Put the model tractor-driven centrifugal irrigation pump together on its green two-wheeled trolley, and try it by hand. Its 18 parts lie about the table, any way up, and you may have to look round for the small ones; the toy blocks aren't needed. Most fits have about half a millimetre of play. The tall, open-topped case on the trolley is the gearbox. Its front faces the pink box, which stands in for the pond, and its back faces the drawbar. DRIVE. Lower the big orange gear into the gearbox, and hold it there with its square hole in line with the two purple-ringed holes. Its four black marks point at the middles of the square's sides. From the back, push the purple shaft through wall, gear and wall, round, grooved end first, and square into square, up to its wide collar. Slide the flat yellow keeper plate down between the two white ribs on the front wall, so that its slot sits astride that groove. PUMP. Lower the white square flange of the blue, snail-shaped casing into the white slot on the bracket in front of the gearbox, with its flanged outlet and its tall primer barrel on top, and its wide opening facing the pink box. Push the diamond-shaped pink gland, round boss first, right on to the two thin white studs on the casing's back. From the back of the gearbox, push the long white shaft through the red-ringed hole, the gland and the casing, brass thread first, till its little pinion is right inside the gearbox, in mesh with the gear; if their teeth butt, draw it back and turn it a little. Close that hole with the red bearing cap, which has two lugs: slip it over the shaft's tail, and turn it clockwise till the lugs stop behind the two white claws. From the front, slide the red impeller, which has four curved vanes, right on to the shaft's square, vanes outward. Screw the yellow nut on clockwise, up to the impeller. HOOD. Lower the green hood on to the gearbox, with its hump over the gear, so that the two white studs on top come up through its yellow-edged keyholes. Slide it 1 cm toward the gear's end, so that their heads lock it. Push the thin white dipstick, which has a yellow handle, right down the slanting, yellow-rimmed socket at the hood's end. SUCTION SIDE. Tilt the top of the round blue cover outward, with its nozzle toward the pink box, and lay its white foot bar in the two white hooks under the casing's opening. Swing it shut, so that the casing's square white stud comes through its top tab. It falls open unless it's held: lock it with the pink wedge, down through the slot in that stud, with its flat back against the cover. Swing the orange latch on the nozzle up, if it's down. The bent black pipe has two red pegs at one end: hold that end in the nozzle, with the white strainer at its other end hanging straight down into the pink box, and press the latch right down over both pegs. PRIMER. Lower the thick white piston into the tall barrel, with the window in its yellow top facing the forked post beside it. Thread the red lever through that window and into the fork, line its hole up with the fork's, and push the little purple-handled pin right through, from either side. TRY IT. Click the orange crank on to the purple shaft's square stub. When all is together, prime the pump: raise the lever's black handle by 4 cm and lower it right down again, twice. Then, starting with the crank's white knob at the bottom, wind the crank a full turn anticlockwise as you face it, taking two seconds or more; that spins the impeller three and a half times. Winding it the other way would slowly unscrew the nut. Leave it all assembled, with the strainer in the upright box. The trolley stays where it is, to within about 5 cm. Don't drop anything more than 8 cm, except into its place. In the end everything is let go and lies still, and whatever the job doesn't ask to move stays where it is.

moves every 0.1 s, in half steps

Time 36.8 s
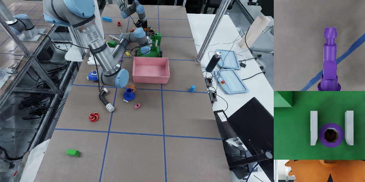C555 R518680548506500600400499506053 L523743633526593524433500574014

R500520498
R500518498
R500516498
R500516498
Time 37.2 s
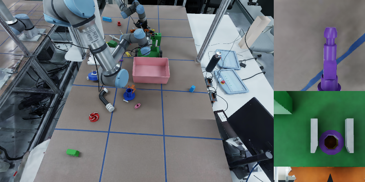C555 R518681548506500600400499506053 L523743633526593524433500574014

R500514498
R500514498
R500514498
R500512498
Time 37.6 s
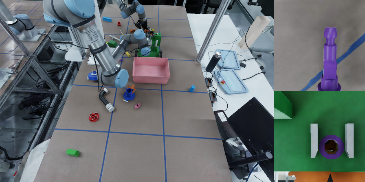C555 R518683548506501600400499506053 L523743633526593524433500574014

R500510498
R500510498
R500512498
R500512498
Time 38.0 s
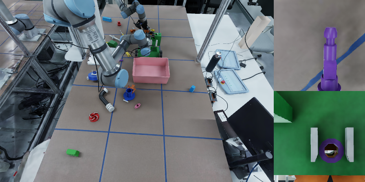C555 R518684548506501600400499506053 L523743633526593524433500574014

R500512498
R500510498
R500510498
R500508498
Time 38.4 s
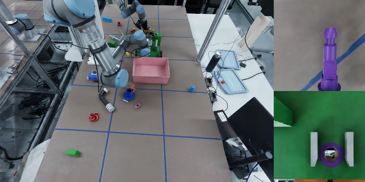C555 R518685548506500600400499506053 L523743633526593524433500574014

R500506498
R500506498
R500504498
R500504498
R500504498
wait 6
L501496492500496500490
L505486465498488500490
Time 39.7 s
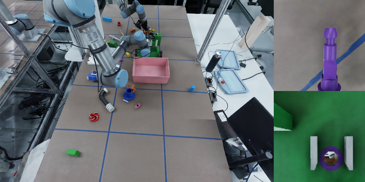C555 R518686547506501600400499506053 L523743632526593524433500574014

L507468429494472503490
L511446384492456503490
L511418346490442503490
L507388319488428503490
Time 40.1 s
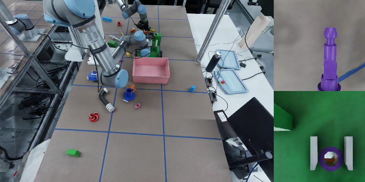C555 R518686547506501600400499506053 L524738621521594526422501563014

L499362303488420503490
L491340302490416503490
L489370348492434503490
L483364361494436503490
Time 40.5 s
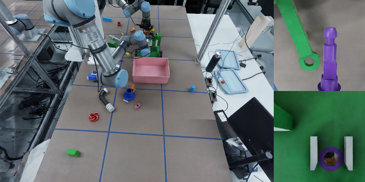C555 R518686547506501600400499506053 L523721598511596527406502535014

L476366376494440503490
L475372390496446502490
L477392412496456502490
L482424439498470502490
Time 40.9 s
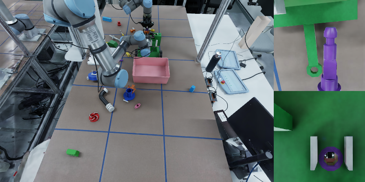C555 R518686547506501600400499506053 L521707585504596527401501513014

L489452465498482500490
L494474480500490500490
L497486490
L499492494
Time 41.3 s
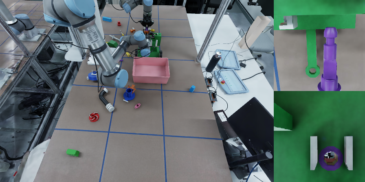C555 R518686547506501600400499506053 L520703582503596527400501507014

L500496496
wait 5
L500502502
L502500504500498502490
L502500498
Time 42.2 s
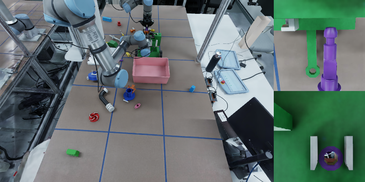C555 R518686547506501600400499506053 L520702582502596527400501506014

L501500492
L499500488
L498500484
L498500482
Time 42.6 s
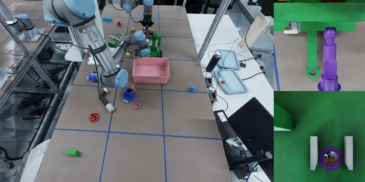C555 R518686547506501600400499506053 L520702581502596527400500506014

L496500482
L496502482
L496502484
L497500486
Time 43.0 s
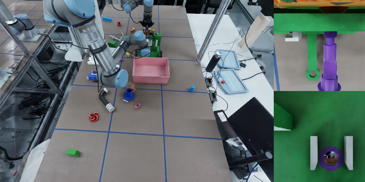C555 R518686547506501600400499506053 L520702579502596527400500505014

L497500486
L497500488
L497500488
L497502488
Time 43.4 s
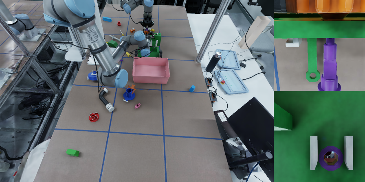C555 R518686547506501600400499506053 L520702578502596527400500505014

L497502490
L497502490
L497502490
L497500490
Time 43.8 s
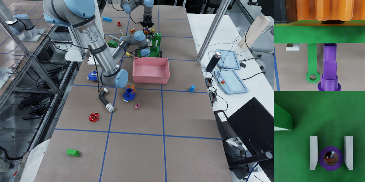C555 R518686547506501600400499506053 L520702577502596527400500505014

L497500490
L497500490
L497500490
L497502490
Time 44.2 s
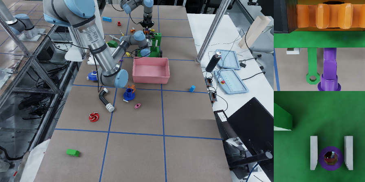C555 R518686547506501600400499506053 L520702576502596527400500505014

L497502492
L497502494
L498502496
L498500496
L498500496
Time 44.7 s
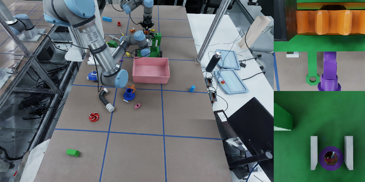C555 R518686547506501600400499506053 L520702575502596527400500505014

hold
hold
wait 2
L499500494
L499500488
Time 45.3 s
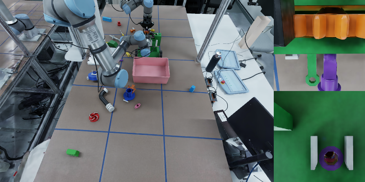C555 R518686547506501600400499506053 L519702574502596527400500506014

L499500488
L499500486
L500500484
L500500484
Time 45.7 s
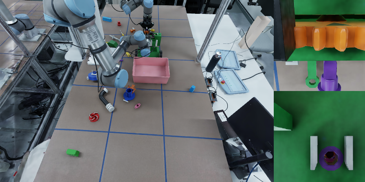C555 R518686547506501600400499506053 L519702573502596527400500506014

L500500484
L498500484
L498500484
L499500486
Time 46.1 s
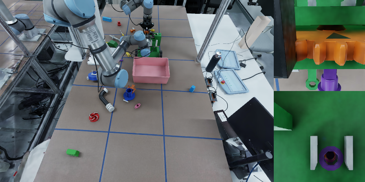C555 R518686547506501600400499506053 L519702571502596527400500506014

L499500488
L501500488
L501500490
L501500490
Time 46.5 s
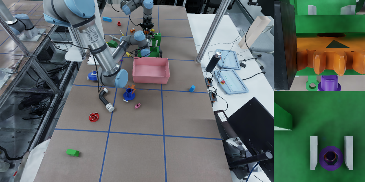C555 R518686547506501600400499506053 L519702569502596527400500505014

L499500490
L499500492
L499500494
L499500494
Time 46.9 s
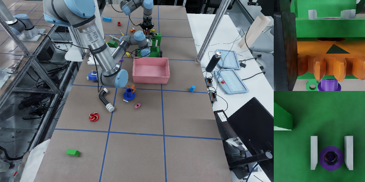C555 R518686547506501600400499506053 L519702568502596527400500505014

L499500492
L499500490
L499500490
L499500490
L499500490
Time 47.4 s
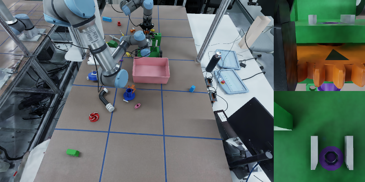C555 R518685547506501600400499506053 L519702567502596527400500505014

L499500492
L499500494
L500500496
hold
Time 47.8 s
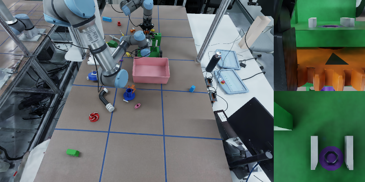C555 R518685547506501600400499506053 L519702566502596527400500505014

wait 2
L499500494
L499500492
L499500490
L499500488
L501500486
L501500488
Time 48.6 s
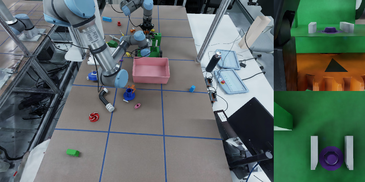C555 R518686547506501600400499506053 L519702565501596527400500505014

L501500488
L501500490
L499500490
L499498488
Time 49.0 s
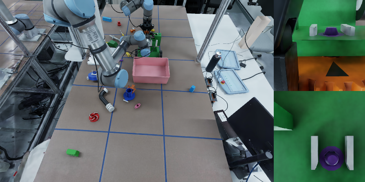C555 R518685547506501600400499506053 L519703564501596528400500505014

L499498488
L499498488
L499500488
L499500490
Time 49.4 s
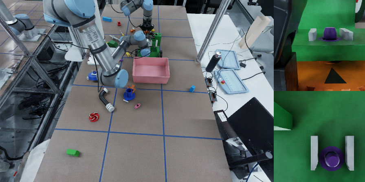C555 R518685547506501600400499506053 L519702563502596527400500506014

L501500494
L501500494
L501500494
L499500494
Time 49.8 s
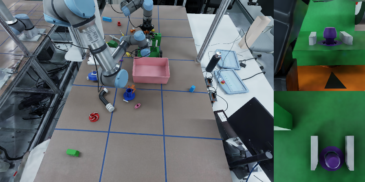C555 R518685547506501600400499506053 L519702562501596527400500506014

hold
hold
hold
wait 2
R500500500502500500514 L500500500500500500533
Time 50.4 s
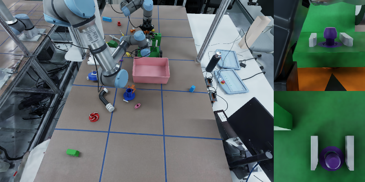C555 R518685547506501600400499506053 L519702561502596527400500506014

R500500500502500500512 L500500500500500500533
R500500500502500500512 L500498500500500500533
R500500500502500500512 L500498500500500500533
R500498496500500500512 L500494498500500500532
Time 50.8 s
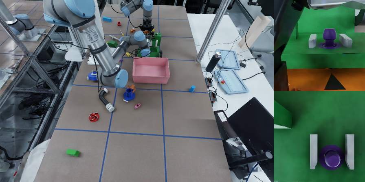C555 R518685547506500600400499506066 L519702561502596527400500506038

R501498490 L502490500500500500517
R501498488 L500486500
R501496486 L502484498
R503494486 L502484500
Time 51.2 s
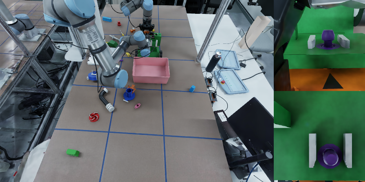C555 R518685547506500600400499506065 L518701561501596527400500506047

R503494486 L504484500
R503494486 L502484500
R503494486 L502486500
R503496488 L502486500
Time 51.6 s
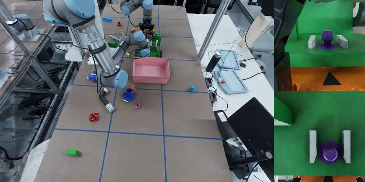C555 R518684546506500600400499506065 L518700560501596527400500506047

R503496488 L502488500
R503496488 L504488500
R503496490 L504488500
R503496490 L504488502
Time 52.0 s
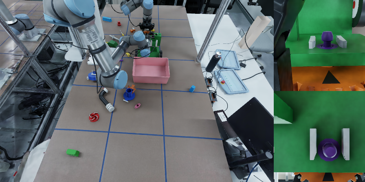C555 R517683545506500600400499506065 L518699560501596527400500506047

R503496490 L504490502
R503496490 L502490502
R503496490 L502490502
R503498490 L502490500
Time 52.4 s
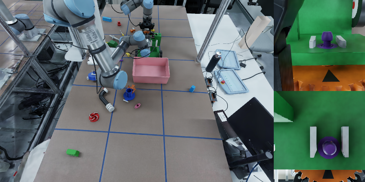C555 R517683544506500600400499506065 L518698560501596527400500506047

R503498490 L502488500
R503498490 L502490500
R503498492 L504492502
R503498492 L504494502
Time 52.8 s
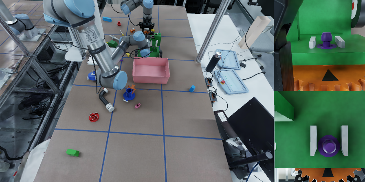C555 R517682543506500600400499506065 L518697559501596527400500506047

R503500494 L504494504
R504500496 L502496504
R504500496 L502496504
R504500498 L502498502
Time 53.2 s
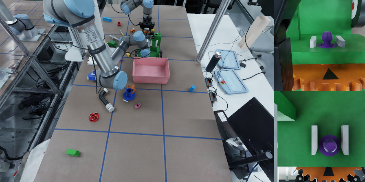C555 R518682543506500600400499506065 L518697559501596527400500506047

hold
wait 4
L490500503498498496500
L469498509491494489500
L435490516478486478500
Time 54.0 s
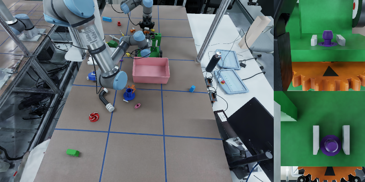C555 R518682542506500600400499506065 L518696560503597526400502505047

L402478528465480469500
L381458534454472464500
L377444538450470465500
L395442534455474472500
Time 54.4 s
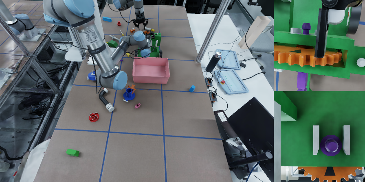C555 R518682542506500600400499506065 L505692563515598511402516493047

L426454525468480483500
L453470517481488490500
L475484508489494495500
L486494503
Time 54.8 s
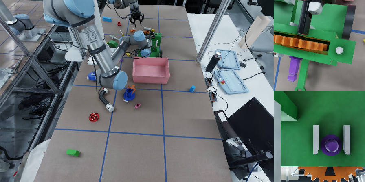C555 R518682543506500600400499506065 L499687566521598501403521485047

L492498501
L494500501
hold
hold
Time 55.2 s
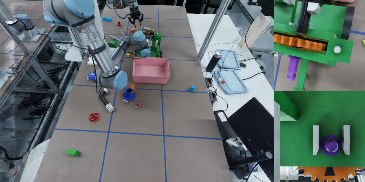C555 R518682543506500600400499506065 L498687566521598501403521485047

hold
hold
L500510496
L493534489498500502500
L480570476494500503500
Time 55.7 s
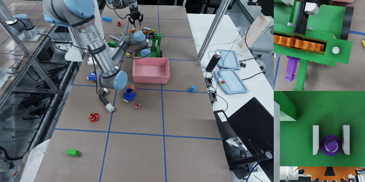C555 R518682543506500600400499506065 L497688565521598500403521485047

L463614465488500505500
L442652459485500508500
L422684459481500510500
L402704467479500510500
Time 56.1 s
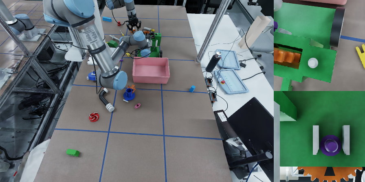C555 R518682543506500600400499506065 L492702561519598495403518484047

L385712479479500512500
L377704494479500512500
L378686508481498512500
L391656517483498512500
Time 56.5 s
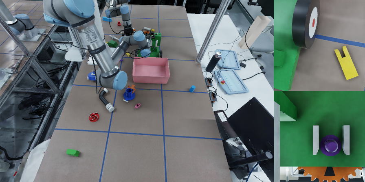C555 R518682543506500600400499506065 L479727558514598486402512483047

L415616518487498509500
L443576514493498507500
L467544509
L484524506
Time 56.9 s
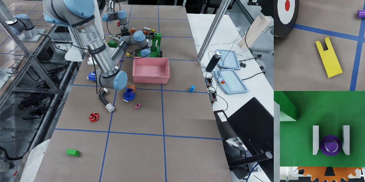C555 R518682543506500600400499506065 L469740560511598481402507481047

L492512503
L498506502
hold
hold
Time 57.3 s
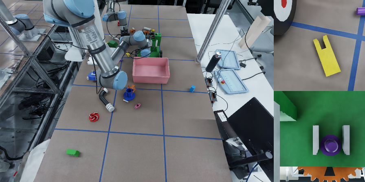C555 R518682543506500600400499506065 L468741561510598481402507481047

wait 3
L503504492496496498500
L505518473487486495500
L507536449473472493500
L505552429461458492500
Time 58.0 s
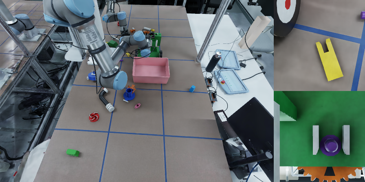C555 R518682543506500600400499506065 L469743559512597479403507478047

L504558419451448493500
L501554424447446497500
L500542438456454498500
L498528458468468501500
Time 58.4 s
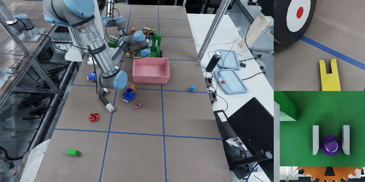C555 R518682543506500600400499506065 L470750549522590463411503455047

L498516474480480500500
L497508486488490501500
L497502492494496501500
L498500496
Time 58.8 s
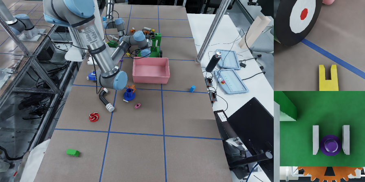C555 R518682543506500600400499506065 L469751547524588459414500450047

hold
hold
hold
hold
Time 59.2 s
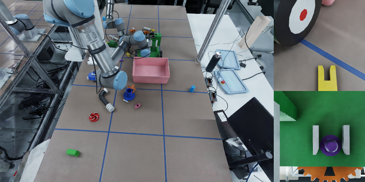C555 R518682543506500600400499506065 L469751547524588458414499450047

hold
L500500500500500500460
L500500500500500500460
L500500500500500500460
